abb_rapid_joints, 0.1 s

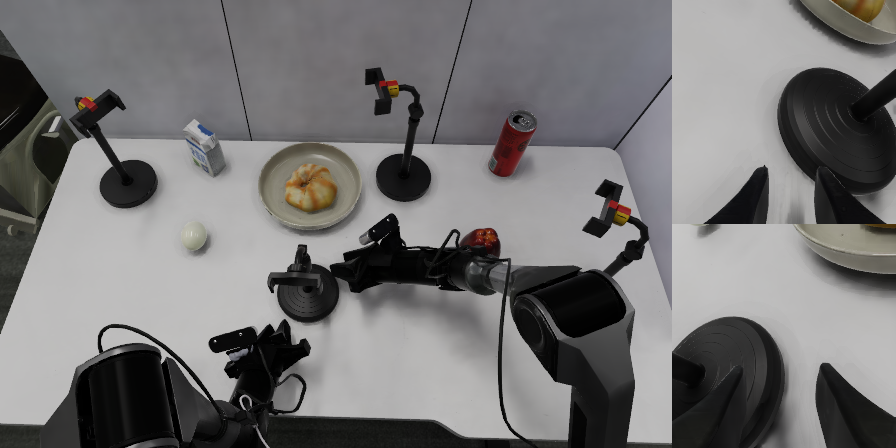R joints 22 126 -63 -75 -40 68, 380 2 42, 27 80 -54, 75 -53 -41, 34. L joints -67 111 -23 -64 -56 -23, 255 111 36, 83 -9 -55, 18 -89 42, 22. Camera -9 -4 846, 51 2 -86, 4 -100 -1
T_ROB_R: MoveAbsJ [22.4,125.6,-63.1,-75.3,-39.9,67.5], vmax, fine, tool0;
T_ROB_R: g_MoveTo 33.6;
T_ROB_L: MoveAbsJ [-66.8,111.0,-22.6,-64.3,-56.4,-22.9], vmax, fine, tool0;
T_ROB_L: g_MoveTo 21.9;

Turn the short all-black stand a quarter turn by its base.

T_ROB_R: MoveAbsJ [22.7,126.4,-63.2,-74.7,-39.1,67.4], vmax, fine, tool0;
T_ROB_R: g_MoveTo 33.0;
T_ROB_L: MoveAbsJ [-66.9,111.0,-22.3,-64.1,-56.6,-22.9], vmax, fine, tool0;
T_ROB_L: g_MoveTo 20.6;
